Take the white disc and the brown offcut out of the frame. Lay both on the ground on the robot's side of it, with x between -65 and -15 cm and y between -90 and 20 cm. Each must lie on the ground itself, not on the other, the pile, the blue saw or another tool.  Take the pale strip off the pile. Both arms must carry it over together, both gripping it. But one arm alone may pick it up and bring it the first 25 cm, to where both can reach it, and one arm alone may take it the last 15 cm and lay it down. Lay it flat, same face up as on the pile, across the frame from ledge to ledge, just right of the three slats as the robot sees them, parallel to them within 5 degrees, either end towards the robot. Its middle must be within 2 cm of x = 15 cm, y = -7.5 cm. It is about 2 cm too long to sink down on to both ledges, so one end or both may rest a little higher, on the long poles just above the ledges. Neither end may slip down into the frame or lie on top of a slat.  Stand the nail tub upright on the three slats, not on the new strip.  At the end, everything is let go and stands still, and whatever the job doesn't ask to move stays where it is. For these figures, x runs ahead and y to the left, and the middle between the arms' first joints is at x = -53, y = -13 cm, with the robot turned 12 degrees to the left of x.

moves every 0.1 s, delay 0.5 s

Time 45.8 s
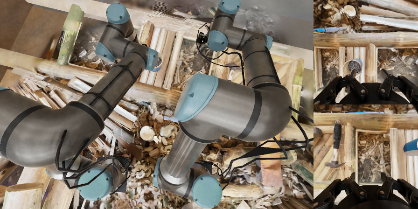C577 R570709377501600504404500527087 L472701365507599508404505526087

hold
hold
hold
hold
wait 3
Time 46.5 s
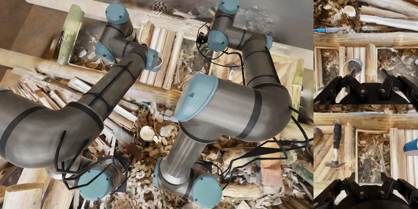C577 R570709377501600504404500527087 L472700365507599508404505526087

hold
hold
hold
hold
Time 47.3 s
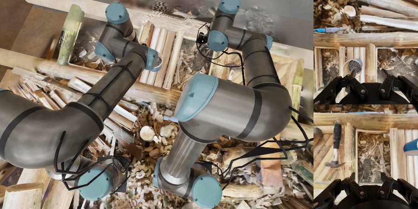C577 R570709377501600504404500527087 L472700365507599508404505526087

done
